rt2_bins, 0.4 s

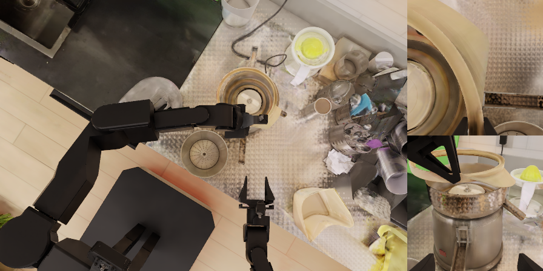R 432 -237 271, 87 48 -13, 48 -87 0, 59. L 568 -122 269, 23 -45 -86, -87 -50 2, 11. Camera 386 -72 1392, 7 4 -100, 52 -86 0

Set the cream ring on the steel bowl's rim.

0 128 128 128 128 128 128 103 130 122 120 128 128 128 255
